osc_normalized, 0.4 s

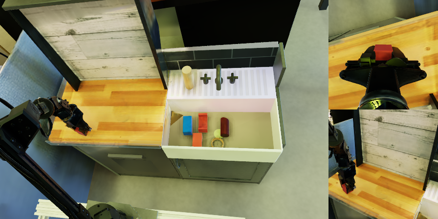R 263 186 40, -1 -1 -100, 23 97 -1, 29. Camera 11 -251 700, 44 24 -87, 15 -97 -19

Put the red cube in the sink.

[-0.012, 0.004, 0.003, 0.000, -0.010, -0.002, 1.00]
